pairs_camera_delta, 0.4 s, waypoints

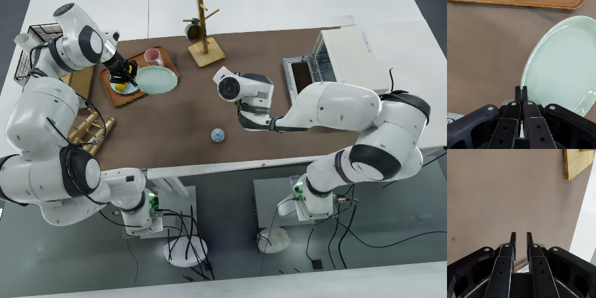R 71 -266 1066, 16 -23 96, -5 -97 -23, 16. L -367 -270 990, 26 37 89, 83 -56 -1, 3. Camera 1065, -2 -37 -93

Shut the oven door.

R: position x=+98 y=-20 z=+10 rotation rx=+12.4 ry=+18.9 rz=+36.2 grip=-10 | L: position x=-125 y=+14 z=-58 rotation rx=-24.1 ry=-27.9 rz=-3.2 grip=-2
